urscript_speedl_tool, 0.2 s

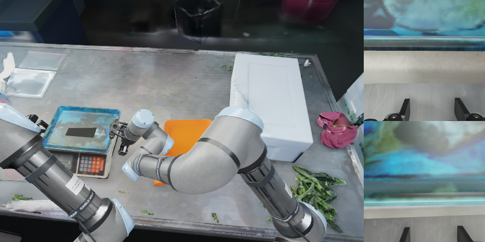R -321 945 501, -51 86 6, 11 -1 99, 59. L -682 945 536, 51 86 -6, -11 0 -99, 58. Camera 956, -2 83 56, 100 3 0

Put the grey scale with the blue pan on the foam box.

speedl(in_tool([0.008, 0.001, -0.007, 0.00, 0.00, 0.00]), a=5) # right
rq_move(84) # right
speedl(in_tool([0.011, 0.003, -0.024, -0.01, 0.00, 0.01]), a=5) # left
rq_move(84) # left
